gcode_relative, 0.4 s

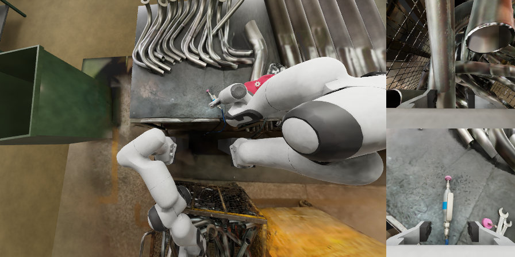R 335 -122 117, 25 14 -96, 56 -83 2, 55. L -706 100 -123, -1 0 -100, -87 -49 1, 44. Camera 35 -9 865, 12 10 -99, 2 -100 -10

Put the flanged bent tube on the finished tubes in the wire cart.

T1 G91 G1 X0.0 Y0.0 Z0.0 A0.0 B0.0 C0.0 S55.4
T2 G91 G1 X0.5 Y0.1 Z29.7 A-0.2 B0.1 C0.0 S48.7
